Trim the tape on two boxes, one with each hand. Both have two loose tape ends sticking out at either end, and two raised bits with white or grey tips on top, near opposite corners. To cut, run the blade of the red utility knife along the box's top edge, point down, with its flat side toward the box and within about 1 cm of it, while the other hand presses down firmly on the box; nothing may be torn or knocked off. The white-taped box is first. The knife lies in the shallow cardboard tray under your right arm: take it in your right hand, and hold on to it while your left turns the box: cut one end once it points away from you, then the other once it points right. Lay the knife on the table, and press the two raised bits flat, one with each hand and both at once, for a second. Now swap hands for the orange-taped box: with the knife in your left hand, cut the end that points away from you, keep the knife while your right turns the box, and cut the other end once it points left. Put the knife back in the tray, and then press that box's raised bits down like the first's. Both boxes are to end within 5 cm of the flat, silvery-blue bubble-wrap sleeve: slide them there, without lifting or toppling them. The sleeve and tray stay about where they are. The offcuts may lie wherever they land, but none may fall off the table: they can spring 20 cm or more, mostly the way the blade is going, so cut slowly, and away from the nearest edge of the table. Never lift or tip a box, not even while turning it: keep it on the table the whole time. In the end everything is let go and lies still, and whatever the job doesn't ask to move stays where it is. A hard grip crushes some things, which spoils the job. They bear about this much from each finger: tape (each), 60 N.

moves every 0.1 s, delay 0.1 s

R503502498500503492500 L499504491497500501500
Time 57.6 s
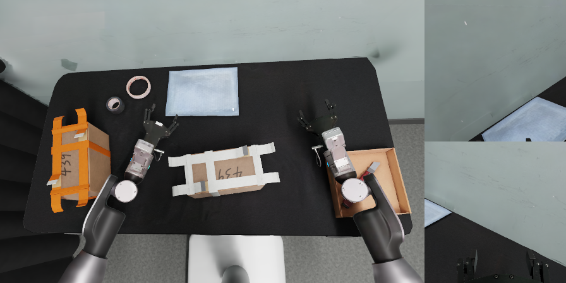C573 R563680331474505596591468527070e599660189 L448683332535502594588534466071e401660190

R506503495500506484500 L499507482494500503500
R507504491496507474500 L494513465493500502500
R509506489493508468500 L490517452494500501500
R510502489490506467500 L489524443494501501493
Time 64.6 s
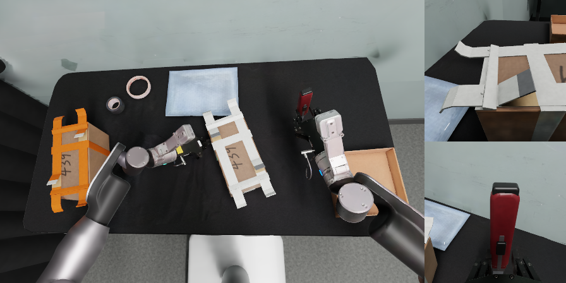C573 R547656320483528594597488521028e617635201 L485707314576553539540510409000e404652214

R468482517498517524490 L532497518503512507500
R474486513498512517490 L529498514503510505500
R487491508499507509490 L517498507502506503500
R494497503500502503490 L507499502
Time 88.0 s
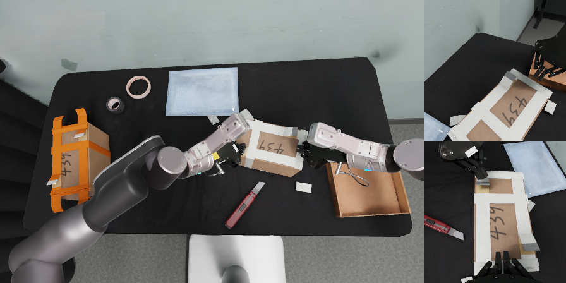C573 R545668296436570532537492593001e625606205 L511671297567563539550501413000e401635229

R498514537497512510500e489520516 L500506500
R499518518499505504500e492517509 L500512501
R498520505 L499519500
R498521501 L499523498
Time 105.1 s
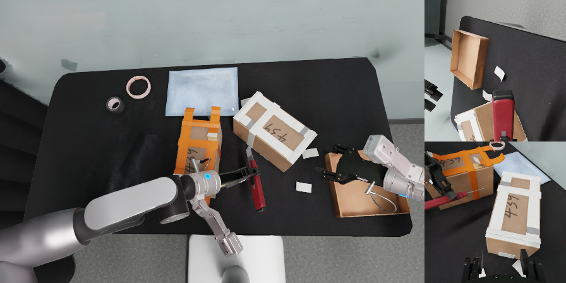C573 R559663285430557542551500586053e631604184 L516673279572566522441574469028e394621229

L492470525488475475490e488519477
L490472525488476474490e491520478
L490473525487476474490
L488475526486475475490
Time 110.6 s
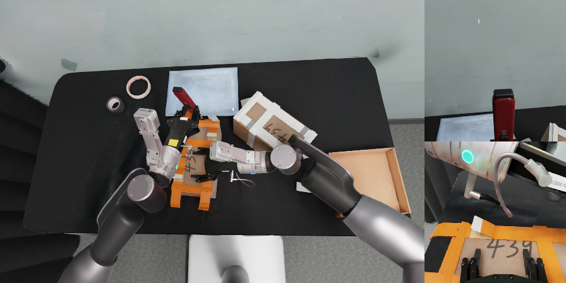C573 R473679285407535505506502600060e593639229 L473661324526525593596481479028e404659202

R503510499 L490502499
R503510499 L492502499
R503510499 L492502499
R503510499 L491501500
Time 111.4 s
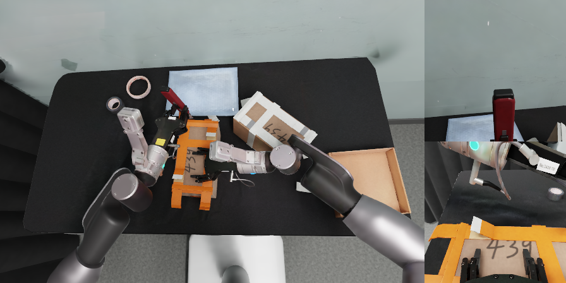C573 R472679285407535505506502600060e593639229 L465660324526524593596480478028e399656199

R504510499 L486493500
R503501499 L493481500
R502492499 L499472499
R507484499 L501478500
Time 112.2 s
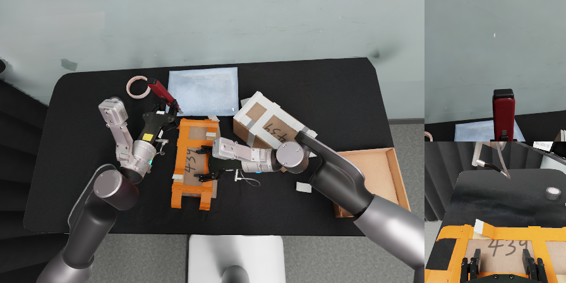C573 R476674285408538505507503600060e597635228 L460652325526525593596481479028e396653200

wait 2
R512495496 L498494494502506503490
R524491493500501500500 L496488489505513506490
R532494492500503500491 L485485477508519511490
R532500490500504500491 L478486467510523514490
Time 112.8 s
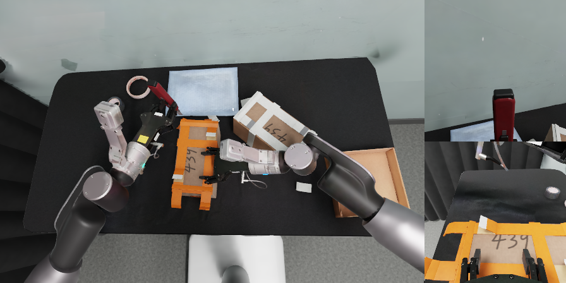C573 R481672283408538505507503600059e601634226 L460648321538522590593487465028e389647196

R530508488499504500478 L473490460509525516490
R528512487498504500483 L473495458508525516490
R523519486497505499475 L475500461506522513490
R519523486497506499483 L477506465504519511490
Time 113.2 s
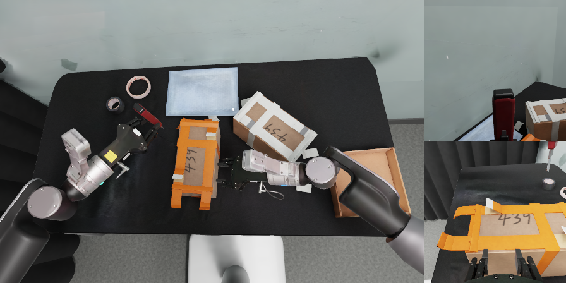C573 R492675278408538510513505599034e610633217 L452642305565518574574510433028e373620183

R512529484495506500477 L479509464503518511490
R508533484494506500485 L481515461502519512490e506415510
R500538484492506501484 L477521455500519511490e507463497
R495542485491507501492 L477513455501518505490
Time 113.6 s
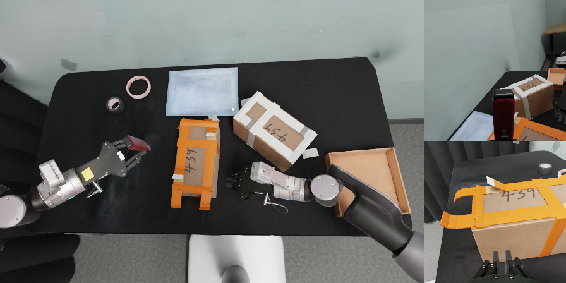C573 R496686273409538516521511597005e613635211 L446645289581523554550522416028e371586184

R488537489492506500500 L481512463500514502490
R483529491494504500500 L485514472498510499490
R477514495497503501500e485518500 L492508486498505499490
R474506496498503501500e485517501 L495503497
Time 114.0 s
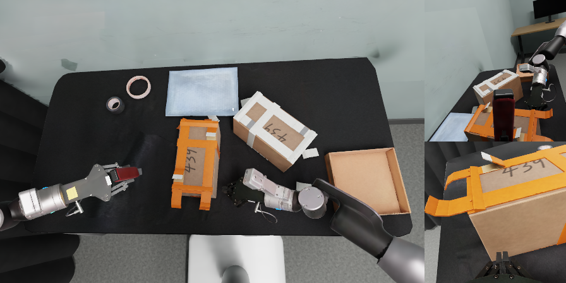C573 R491698269410539519529520594000e609642210 L439649275589525537532522408028e372583182

R469500495498505501500 Le499505497
R466499492497508501500 Le499506496
R462497491496509503500
R461497493496509503500
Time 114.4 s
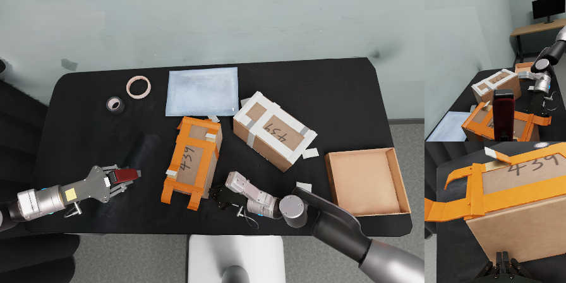C573 R480700269412540527538523590000e603648210 L439649274590525537532522408028e371584181

R461497498497509503500
R462497500497509503500
R463498504496510503500
R464498508496510503500
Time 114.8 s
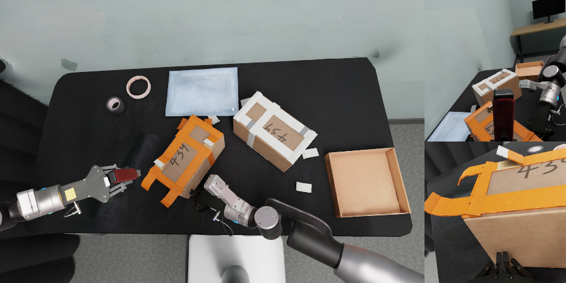C573 R465700269415538537549528583000e593656210 L439649274590525537532522408028e371584181

R465498512497510503500
R466498515497510503500
R468499519497510503500e460515496
R470499522497511503500e460512496
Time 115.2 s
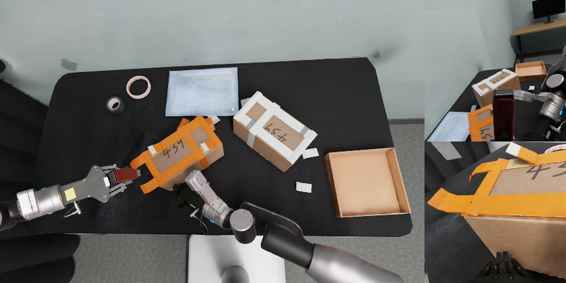C573 R452699274420537547559534574000e579662211 L439649275589525537532522408028e371585181

R476499522497510503500
R480499520497508503500
R490499513498505501500
R497499507
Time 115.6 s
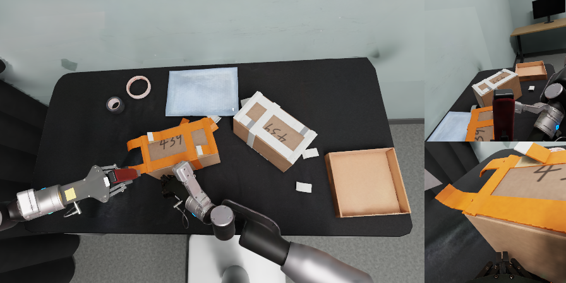C573 R443699281424536554565539565000e566665211 L439649274589525537532522408028e371585181

R501499503
R501499503
R501499503
R501499503
R501499503
R501500502
hold
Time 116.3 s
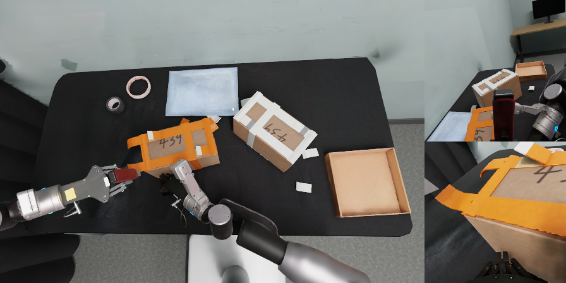C573 R442699282425537555566539564000e565665211 L439649274589525537532522408028e371585181

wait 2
R508489494500498500500 L500509498
R516478486499495499500 L499517496500498500490
R526458484498489497500 L498522497
R532444486498484495500 L500524498
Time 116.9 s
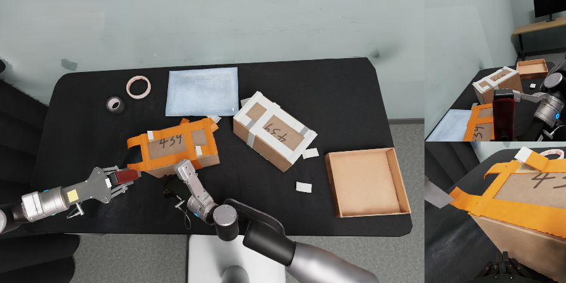C573 R447694279423539551564539566000e571663212 L438653274589525538533522408028e371587181

R525436505504482493500 L500521501
R515440518507481492500 L500517503
R493457536514487490500 L499509502
R478475551520494488500 L500503501
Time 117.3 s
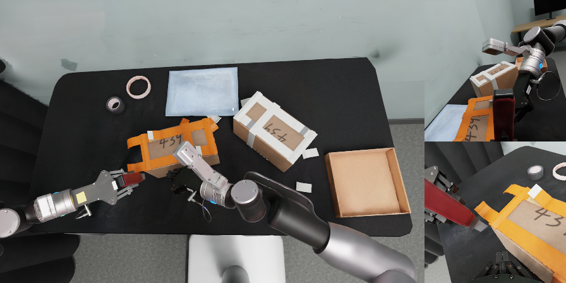C573 R455672282418546534550529581000e580652223 L438661274589526538533522408028e370594181

R466504542519498489500
R465523536517502490500
R478535516508501494500
R490532502502500497500
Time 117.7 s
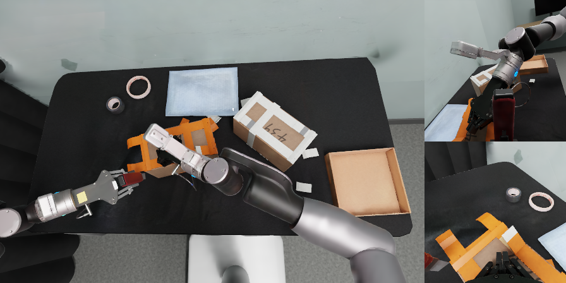C573 R445673301425547546552501585000e568644234 L438662274589525538533522408028e370594181

R500528495
R501524490
R500515492
R501512493
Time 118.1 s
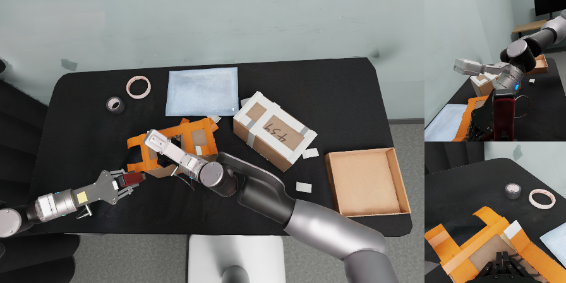C573 R444680301425547547553499585000e566646234 L438662274589525538533522408028e370595181

R501511493
R501511493
R501511493
R501510493
R501510494
R501510494
R500509494
R500509494
R501509494
R501509494
R500509494
R500509494
R501509494
R501509494
R500509494 L499500503
R500509494 L498500505
R501509494 L497500507499499500490
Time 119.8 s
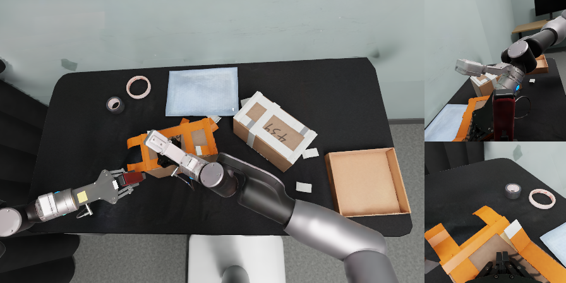C573 R444680301425547547553499585000e566646234 L438662275589525538533522408028e369596181

R501509494 L497499508
R501509494 L497498510
R500509494 L497498511
R500509494 L495497516
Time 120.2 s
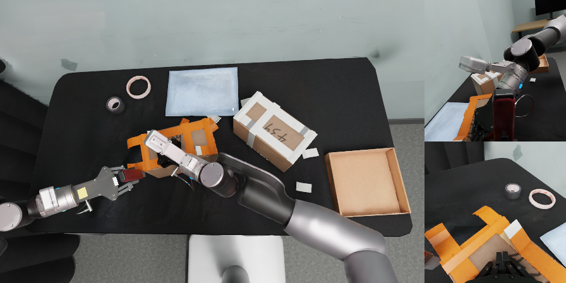C573 R444680301425547547553499585000e566646234 L437663277589526538533520408028e369601181

R501509494 L495497517
R501509494 L494496520
R501509494 L494495520
R501509494 L495495520
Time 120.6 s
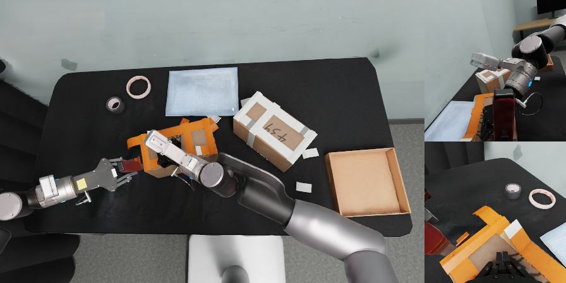C573 R444680301425547547553499585000e566646234 L436663283589527538534520408028e370611181

R501509494 L495496520
R501509494 L496496519
R501509494e502496503 L495496519
R501509494e502496503 L496497518
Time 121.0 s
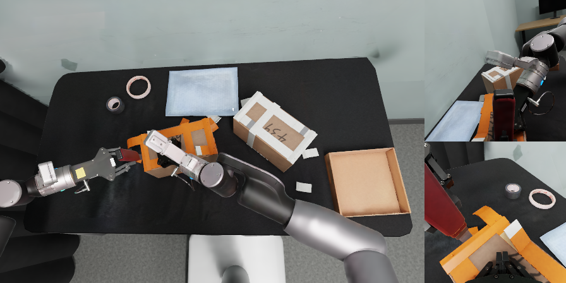C573 R444680301425547547553499585000e566646234 L434662290589526538534521408028e372621184

R501509494 L496497517
R500509494 L497497513
R500509494 L497497511
R501509494 L497498510
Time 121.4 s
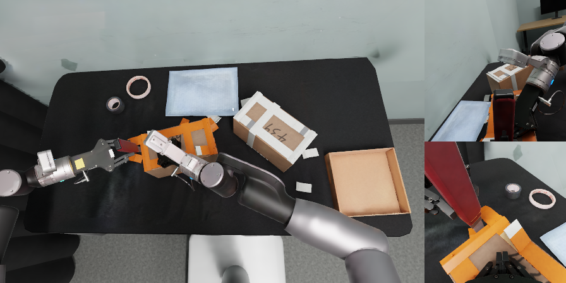C573 R444680301425547547553499585000e566645234 L433662296589526539534521408028e374627189

R501509494 L498499509
R500509494 L497498511e501500509
R500509494 L496498512e501499510
R501509494 L495498514
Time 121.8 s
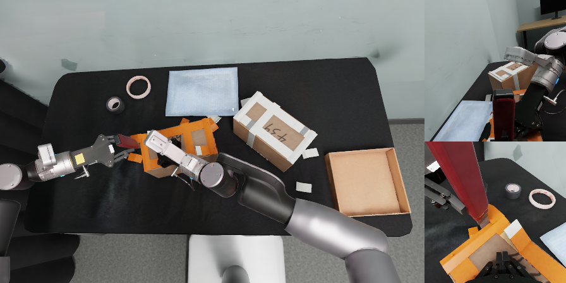C573 R444680301425547547553499585000e566645234 L432662299589526538534520408028e376628192

R501509494 L495498516
R499500496 L497492515
R498491498 L497486513
R502483496 L498477508
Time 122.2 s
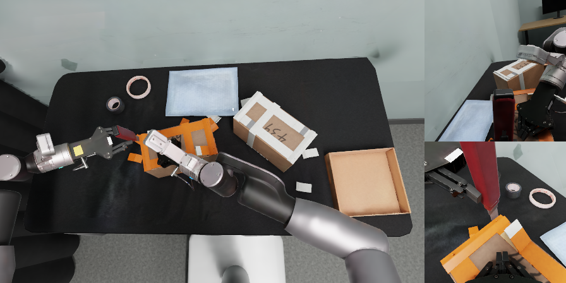C573 R444680301426548547553499585000e566644235 L430661304589526539534521408028e377630197

R507477493 L499471503
R506482496 L500479500e494487498
R502492499 L500491500e496491498
R499498499
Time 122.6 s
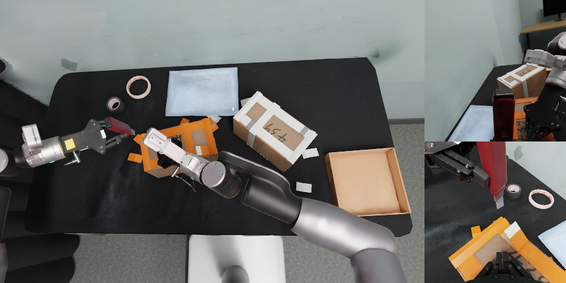C573 R446675299426549546552499585000e569643235 L430653306589525539534521408028e377627198

R499498499
R499498499 L500498500
R499498499 L500498500
R499498499
R499498499
hold
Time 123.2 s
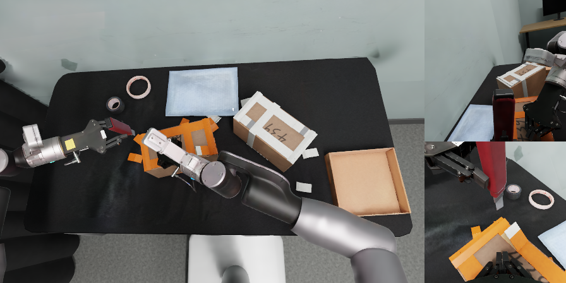C573 R446674299426549546552499585000e569643235 L430653306589526539534521408028e376626198

hold
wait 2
R509495499500496498500
R519490497500492496500
R541486499501489493514 L503488501500498500490
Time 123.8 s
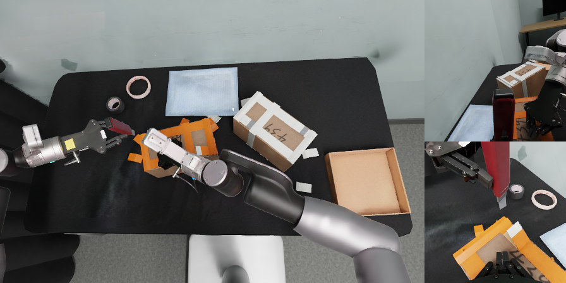C573 R447673298425550542548499587000e572641236 L430653306589526539534521408028e376626198

R557485497501487491506 L506475502500497499490
R568487499502491490510 L520465503502494496490
R569488498502494490505 L532462506502491493490
R568492495501496491516 L548470503502490492490
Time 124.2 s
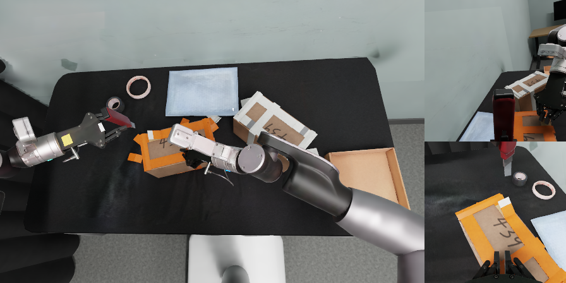C573 R469667295425559530534494594008e589630236 L435642308586521547543520412028e375623195

R569492497501499491512 L556477505502488492490
R569495497500503492518 L564487502501489495490
R569496497500506493512e541488469 L567492501501491497490e506514509
R569498495498509494518e538492464 L568498499502495501490
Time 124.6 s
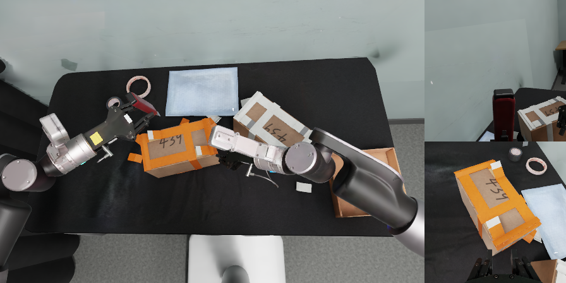C573 R496664292432567530533491594028e607620227 L456633311577512563561518422028e374624193

R568499495498512494512 L566501499501498505490
R568500495497516495517 L565505497501502511490
R568501495496519496511 L564510496502506515490
R568502495495523496507 L559517494502512522490
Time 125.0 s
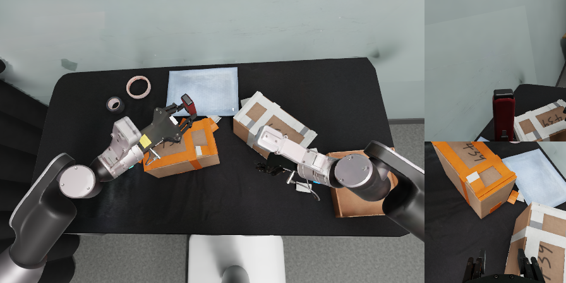C573 R523664289444573539549492587049e620616211 L481637311573521565560526424028e381631204

R568502495494525496500 L554523492502516527490
R564500494493526498500 L542524492503519529490
R561500495493528498500 L534527491502521530490
R546500496494522498500 L523529492503520531490
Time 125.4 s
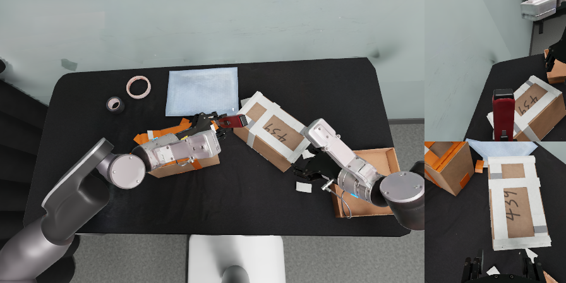C573 R548663287462579548577498564053e628611196 L500648306573548548526546415028e391629222

R532499497496515499500 L520530491503521531490
R516499499498507500500 L515532490503522530490
R506500500 L512532490504522530490
L507535490504522531490
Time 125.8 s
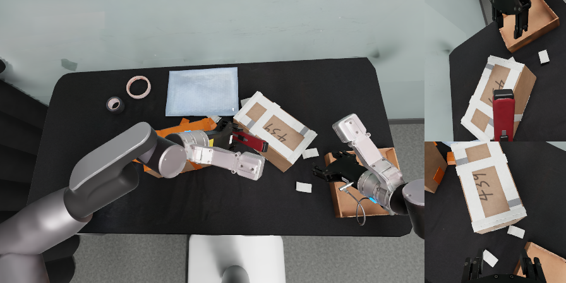C573 R559663285472582550587500549053e630608191 L507661301558575531477551417028e402617237

L506536489504523530490
L502539488504523530490
L500542487504523530490
L498546487505523529490
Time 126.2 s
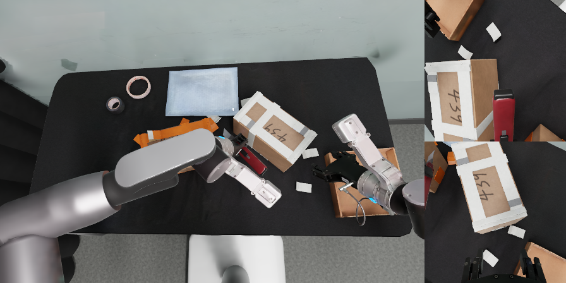C573 R559663285472582550587500549053e630608191 L508677295530593522433537435028e416608246

L496550487505523529490
L494556486503521526490e545492510
L494559488503518522490e545498507
L492549495503511515490
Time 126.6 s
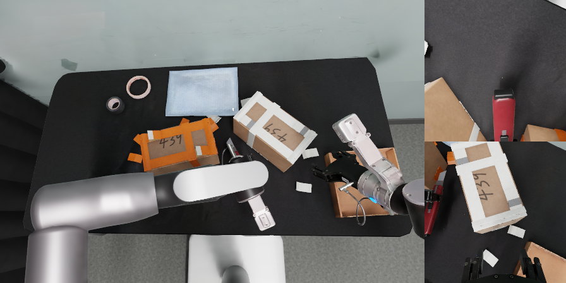C573 R559663285472582550587500549053e630608191 L506698290501597524408510462028e433606250

Re501494500 L496540496501506508490
Re501494500 L499529498500502503490
L500521498
L500511500
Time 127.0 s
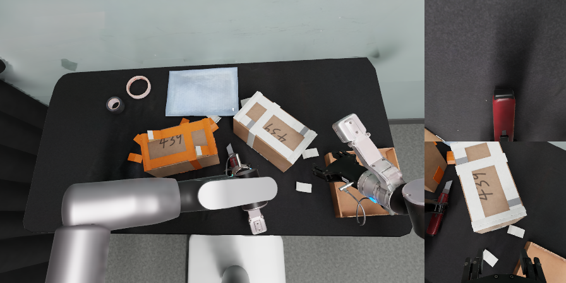C573 R559663285472582550587500549053e630607191 L505712289493596526405501470028e441609251

L500505500
hold
hold
hold
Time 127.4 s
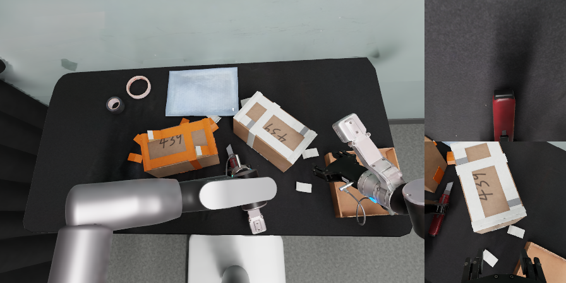C573 R559663285472582550587500549053e630607191 L505714289493596526405501470028e442611250

hold
hold
hold
L500500500500500500521
